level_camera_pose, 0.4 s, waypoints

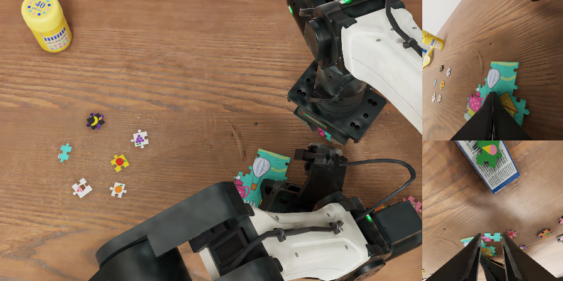R 113 793 357, 0 100 -1, 79 -1 -61, 28. L 33 835 293, -41 57 71, 80 60 -3, 0. Camera 850, -5 92 40, 100 5 0
R528698339500600499579499439028 L508709323459557571580560497000

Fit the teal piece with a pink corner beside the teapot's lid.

R512695341499600502599500516022 L507715320459565564580559492000
